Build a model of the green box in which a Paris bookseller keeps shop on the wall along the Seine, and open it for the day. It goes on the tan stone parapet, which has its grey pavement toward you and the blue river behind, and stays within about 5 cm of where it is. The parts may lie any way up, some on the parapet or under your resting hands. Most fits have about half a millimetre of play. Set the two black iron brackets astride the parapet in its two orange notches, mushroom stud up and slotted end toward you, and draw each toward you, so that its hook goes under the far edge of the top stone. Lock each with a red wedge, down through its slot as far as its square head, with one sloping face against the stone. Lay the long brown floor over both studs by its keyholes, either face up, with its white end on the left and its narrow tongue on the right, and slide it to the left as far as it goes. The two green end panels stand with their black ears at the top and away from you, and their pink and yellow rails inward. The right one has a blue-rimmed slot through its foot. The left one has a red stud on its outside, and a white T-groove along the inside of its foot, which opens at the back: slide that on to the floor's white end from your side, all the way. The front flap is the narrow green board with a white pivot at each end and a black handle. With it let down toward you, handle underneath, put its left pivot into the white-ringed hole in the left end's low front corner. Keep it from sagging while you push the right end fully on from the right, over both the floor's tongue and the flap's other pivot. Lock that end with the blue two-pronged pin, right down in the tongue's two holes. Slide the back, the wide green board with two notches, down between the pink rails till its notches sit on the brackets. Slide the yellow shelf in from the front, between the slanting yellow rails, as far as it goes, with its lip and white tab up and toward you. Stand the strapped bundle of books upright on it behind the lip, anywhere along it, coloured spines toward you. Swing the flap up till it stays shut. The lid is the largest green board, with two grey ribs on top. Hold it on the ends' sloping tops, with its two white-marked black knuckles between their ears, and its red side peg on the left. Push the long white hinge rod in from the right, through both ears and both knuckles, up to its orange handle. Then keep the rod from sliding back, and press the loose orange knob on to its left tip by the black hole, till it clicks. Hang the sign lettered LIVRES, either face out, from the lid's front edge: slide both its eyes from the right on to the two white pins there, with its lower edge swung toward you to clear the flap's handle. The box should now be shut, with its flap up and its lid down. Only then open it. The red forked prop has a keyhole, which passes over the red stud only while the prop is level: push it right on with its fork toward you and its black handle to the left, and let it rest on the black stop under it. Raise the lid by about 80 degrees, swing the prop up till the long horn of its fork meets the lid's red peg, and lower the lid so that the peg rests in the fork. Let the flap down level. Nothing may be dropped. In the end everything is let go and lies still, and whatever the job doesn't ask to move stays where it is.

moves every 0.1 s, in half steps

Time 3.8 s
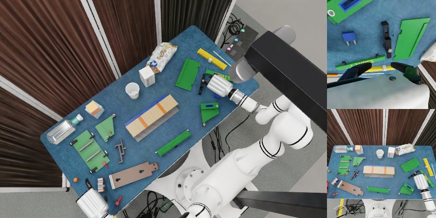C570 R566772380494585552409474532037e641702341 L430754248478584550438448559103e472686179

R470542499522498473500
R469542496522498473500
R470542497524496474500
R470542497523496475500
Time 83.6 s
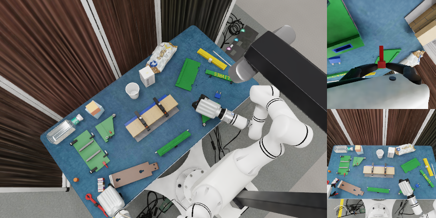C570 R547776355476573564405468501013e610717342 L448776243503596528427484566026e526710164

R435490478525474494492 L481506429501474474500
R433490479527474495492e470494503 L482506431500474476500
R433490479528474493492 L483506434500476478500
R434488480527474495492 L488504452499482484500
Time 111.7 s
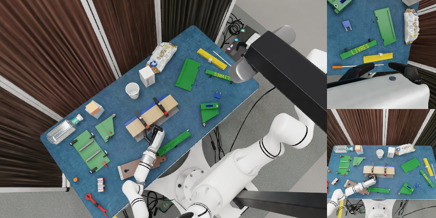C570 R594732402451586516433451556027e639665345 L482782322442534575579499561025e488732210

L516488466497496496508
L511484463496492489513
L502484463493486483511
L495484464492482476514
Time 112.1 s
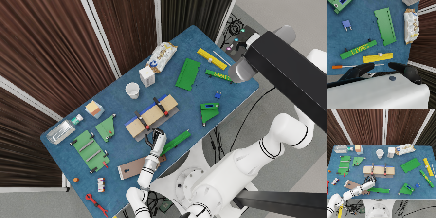C570 R594732402451586516433451556027e639665345 L485778315441542569574493567038e491730198

L490486466492478474511
L485494466491478473514
L488500465490478471511
L488504465491478472514
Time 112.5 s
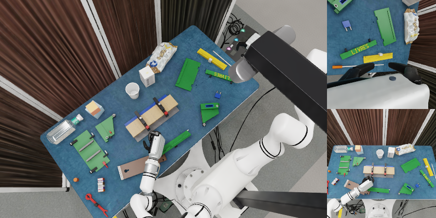C570 R594732402451586516433451556027e639665345 L483777308442558557560483578052e494728190

L490508466491478472511
L489512468490478471515
L489512468489478472512e531496473
L490512466491478473514e534498474
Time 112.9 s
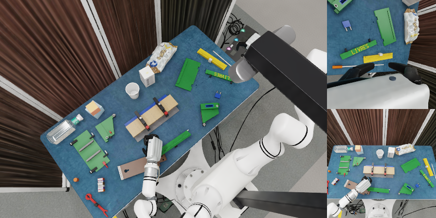C570 R594732402451586516433451556027e639665345 L482779303448573545545478587065e498727185

L486508469492478476511
L488510470491478472513
L490512466490478471509
L490514466490478471506
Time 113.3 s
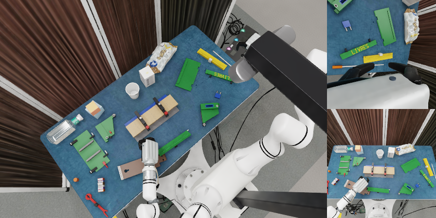C570 R594732402451586516433451556027e639665345 L479781297458584533526476594077e502725180

L490514466491478472500e515492483
L490514466490478471500e514492485
L485512466490478475500
L482508467491478478500
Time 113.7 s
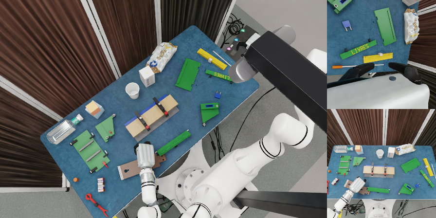C570 R594732402451586516433451556027e639665345 L478783291473594522506479598077e504724177

L486512464489478472500
L490512466490478471500
L491514467489480472500
L492512470491480473500
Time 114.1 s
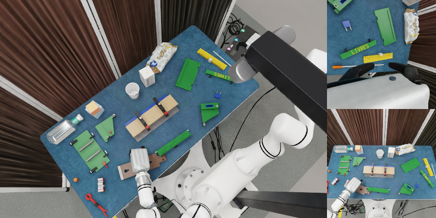C570 R594732402451586516433451556027e639665345 L475785283493599511483487598077e501719175

L491512469491480472500
L491514469491480473500
L489514472491484478500
L494508484495490487500e470480499
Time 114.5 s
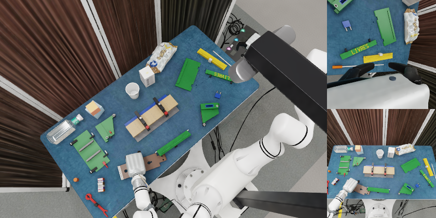C570 R594732402451586516433451556027e639665345 L474788278511599507468497595078e497716173

L495510491496494494500e479488503
L495518491494502504500
L499518493
L500516496497498496500
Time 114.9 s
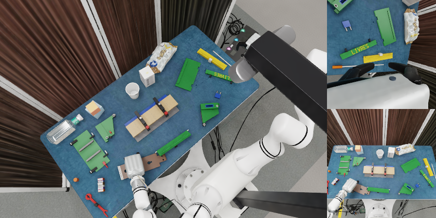C570 R594732402451586516433451556027e639665345 L473790276512599505467499594078e495715174

L503514499
L502516501
L502512501
L504506502
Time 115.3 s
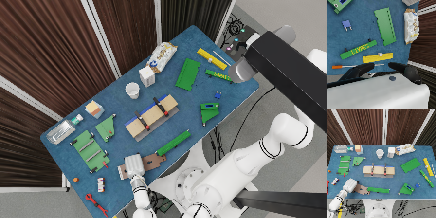C570 R594732402451586516433451556027e639665345 L473792277514599505466500594078e495716175

hold
hold
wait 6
L500504500
L500506500
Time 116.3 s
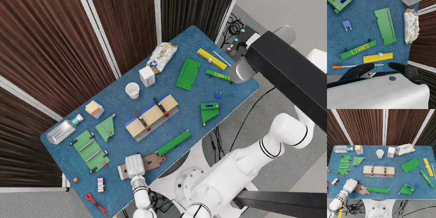C570 R594732402451586516433451556027e639665345 L474793277513599505466500594078e495716175

L502510501
L502512501
L500512500
L501512498
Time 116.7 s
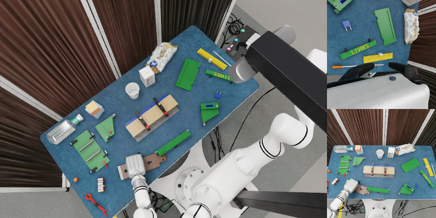C570 R594732402451586516433451556027e639665345 L474795277513599505467500594078e496718176

L500512500
L500510500
L500506500
hold
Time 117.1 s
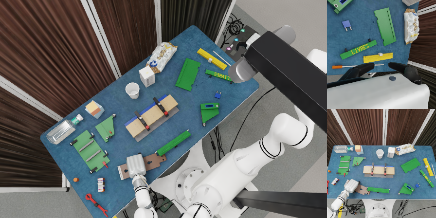C570 R594732402451586516433451556027e639665345 L475797277514599504467500594078e498719176

hold
hold
L496500498
hold
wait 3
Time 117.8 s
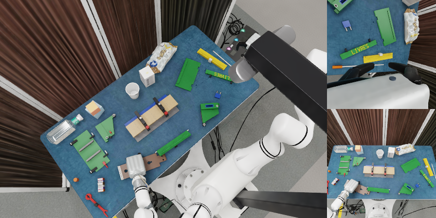C570 R594732402451586516433451556027e639665345 L474798277514599505466500594078e498720176

L500500500500500500490
L500502500500500500490
L500502500500500500491
L500500500500500500494
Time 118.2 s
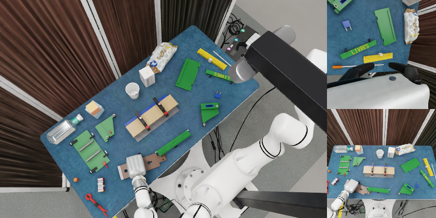C570 R594732402451586516433451556027e639665345 L474798277514599505466500594071e498720176

L500500500500500500460
L500500500500500500460
L500500500500500500460
L500500500500500500460
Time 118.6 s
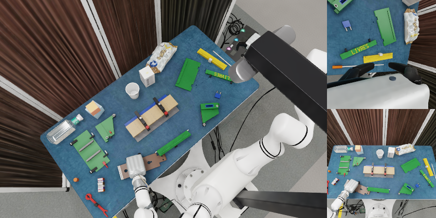C570 R594732402451586516433451556027e639665345 L474798277514599505466500594071e498720176

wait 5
L500498496
L499496493
L499490479
L498484472
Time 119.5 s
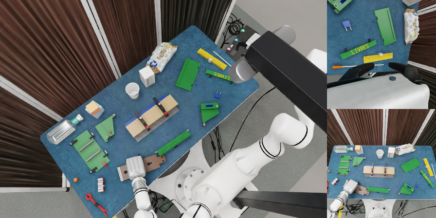C570 R594732402451586516433451556027e639665345 L474797275513599505466500594071e499718175

L497490479
L499490484
L501490485
L500490482
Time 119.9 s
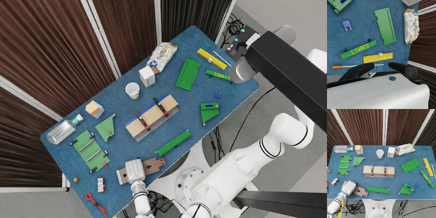C570 R594732402451586516433451556027e639665345 L474795271513599504466500594071e500715172

L499492484
L500492487
L499492488
L499492488
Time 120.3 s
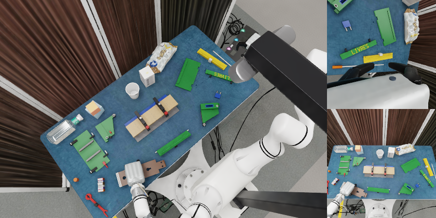C570 R594732402451586516433451556027e639665345 L474794268513599504466500594071e501713170

L501492489
L501496494
hold
hold
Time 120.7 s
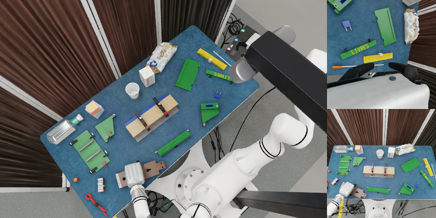C570 R594732402451586516433451556027e639665345 L474793267513599504466500594071e500712169

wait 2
L493486505
L484472510500496500490
L467454533502492501490
L453444548500488500490
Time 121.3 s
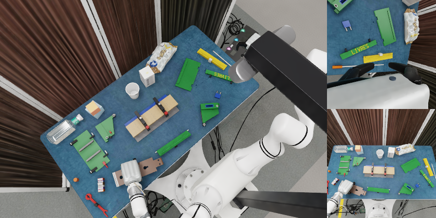C570 R594732402451586516433451556027e639665345 L469787271514599506462500592071e495710170

L458450560500490500490
L470462563500490500490
L476470564500490500490e427490556
L490472568502490501490e426492567
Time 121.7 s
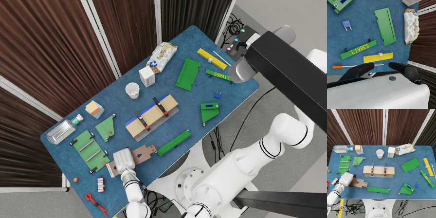C570 R594732402451586516433451556027e639665345 L463779284516598508453500588071e481709180

L498476568499494506490
L508478571499494502490
L509486546
L516486545500496500490e468500558
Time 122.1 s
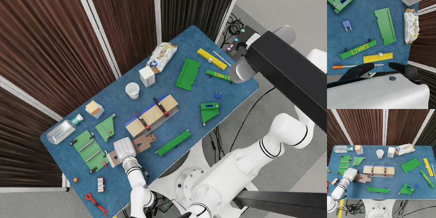C570 R594732402451586516433451556027e639665345 L463775295514599508449500586071e473710192

L520486556500494500490e467504577
L529480574502498501490
L520490547
L519492544500496500490
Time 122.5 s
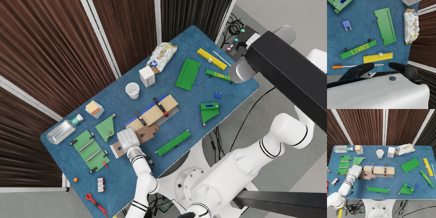C570 R594732402451586516433451556027e639665345 L467772305514599509448499585071e468711204

L522490555497494501490
L537484571500496500490e499516595
L524490547
L524492543500496500490
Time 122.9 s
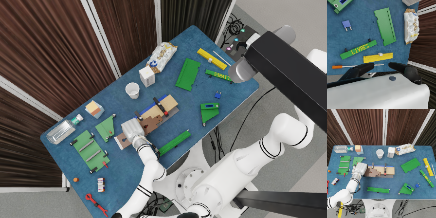C570 R594732402451586516433451556027e639665345 L472770315513599509446500584071e468714219

L525490554500494500490
L540486570501496498490
L526492543
L527494542e532526544
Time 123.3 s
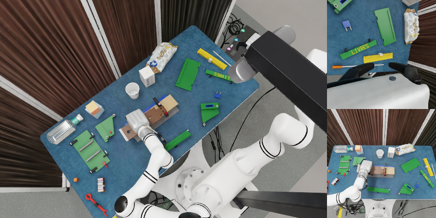C570 R594732402451586516433451556027e639665345 L477768326513599509442500582071e472716234

L528496553500496500490e544528557
L544490570502494496490
L530494543
L528502540
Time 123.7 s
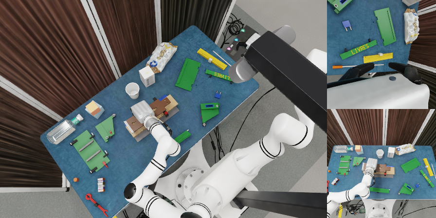C570 R594732402451586516433451556027e639665345 L483766336514599510441500581071e478719243

L524512543500496500490
L531508546e541508544
L527506537500498500490
L520512527
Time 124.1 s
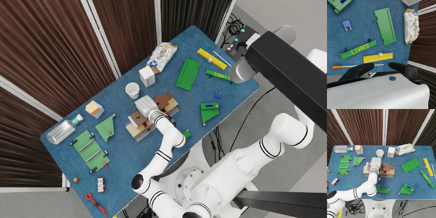C570 R594732402451586516433451556027e639665345 L487769344514599510438500579071e485720251

L515516520
L511516514
L510512511
L510510511
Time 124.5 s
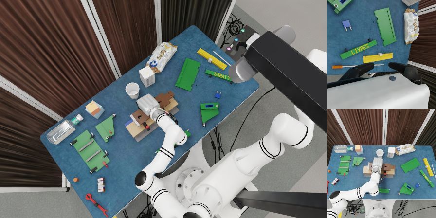C570 R594732402451586516433451556028e639665345 L488772347514599510438500578071e488720253

L509508509
L506510505
L504514502
L502512501
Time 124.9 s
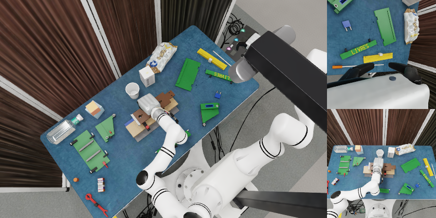C570 R594732402451586516433451556028e639665345 L489773348514598511438500579071e489721254

L503508499e499494506
Le497492505
hold
hold
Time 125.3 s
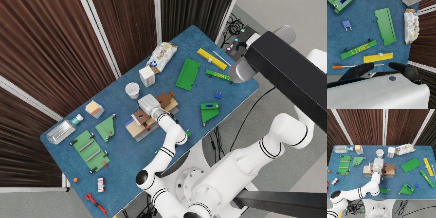C570 R594732402451586516433451556028e639665345 L489774348514598510438500579071e488720254

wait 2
L500502500
L498504499500498500490
L500506500
L503508499
L504508500
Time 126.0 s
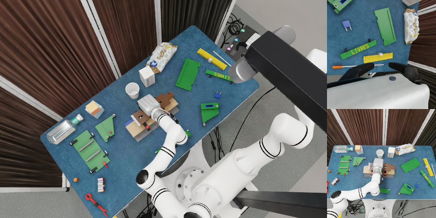C570 R594732402451586516433451556028e639665345 L489775348513599510437500578071e489720254

L503508499
L503508499
L503510499
L503510499
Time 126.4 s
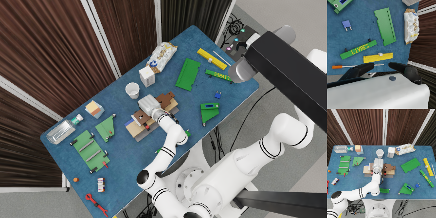C570 R594732402451586516433451556028e639665345 L489776348513599511438500578071e489721254

L501508498e496494503
L501508498e496494505
L500508500
L500508500
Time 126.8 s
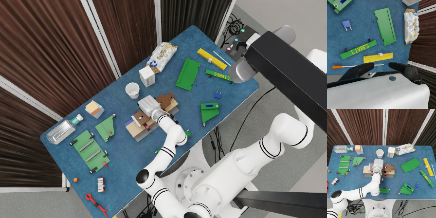C570 R594732402451586516433451556028e639665345 L489778348513599510437500578071e488720255

L502506501
L502508501
L503508499
L504508497
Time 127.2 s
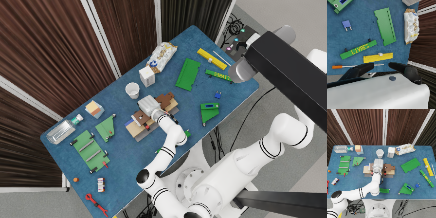C570 R594732402451586516433451556028e639665345 L489778348513599511438499578071e489720255

L500500500
hold
hold
hold
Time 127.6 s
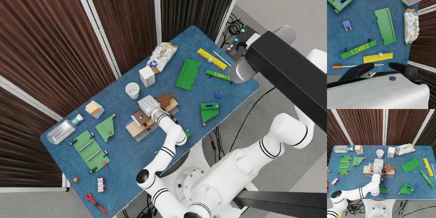C570 R594732402451586516433451556028e639665345 L489778348514599511438500578071e489720255

hold
L501500498
L502500496
L500502496
L498500495
L495500493
